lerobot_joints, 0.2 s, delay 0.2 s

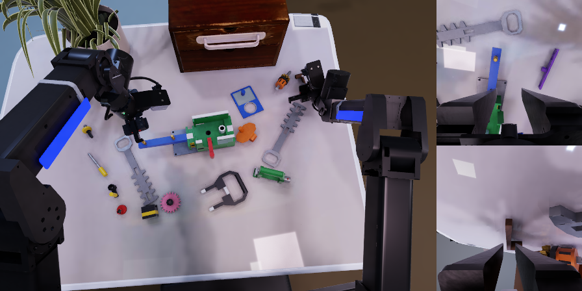R joints -15 159 103 25 -10 -17, 611 -403 22, 78 -4 -62, -7 99 -15, 16. L joints -15 142 125 -60 1 65, 503 146 165, 10 -1 -100, 98 19 9, 38. Camera 206 -40 759, 30 -3 -95, -16 -99 -2
{"right_j1.pos": -15.4, "right_j2.pos": 159.4, "right_j3.pos": 103.0, "right_j4.pos": 24.8, "right_j5.pos": -9.8, "right_j6.pos": -17.3, "right_grip.pos": 18, "left_j1.pos": -14.9, "left_j2.pos": 142.0, "left_j3.pos": 124.6, "left_j4.pos": -59.7, "left_j5.pos": 1.3, "left_j6.pos": 64.8, "left_grip.pos": 42}

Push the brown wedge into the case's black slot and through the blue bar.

{"right_j1.pos": -14.8, "right_j2.pos": 162.5, "right_j3.pos": 108.7, "right_j4.pos": 22.2, "right_j5.pos": -8.9, "right_j6.pos": -16.7, "right_grip.pos": 16, "left_j1.pos": -14.9, "left_j2.pos": 142.0, "left_j3.pos": 124.6, "left_j4.pos": -59.7, "left_j5.pos": 1.3, "left_j6.pos": 64.8, "left_grip.pos": 42}
